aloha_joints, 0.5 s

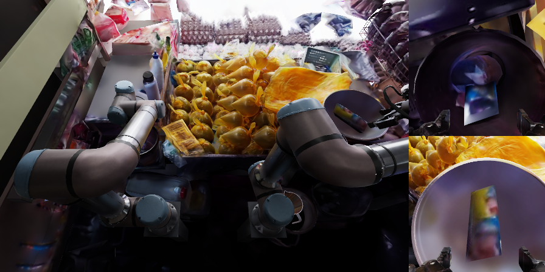R joints 12 -88 83 -73 -67 60, 321 -647 500, 33 26 -91, 63 -77 1, 88. L joints 91 -89 118 -108 -84 -164, 400 415 262, -18 11 -98, -27 -96 -6, 88. Camera -167 18 1177, 52 3 -85, 1 -100 -3
[1.580, -1.555, 2.052, -1.890, -1.465, -2.871, 1.00, 0.202, -1.534, 1.443, -1.272, -1.172, 1.055, 1.00]

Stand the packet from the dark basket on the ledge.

[1.592, -1.536, 2.048, -1.898, -1.474, -2.928, 1.00, 0.200, -1.527, 1.437, -1.267, -1.171, 1.067, 1.00]
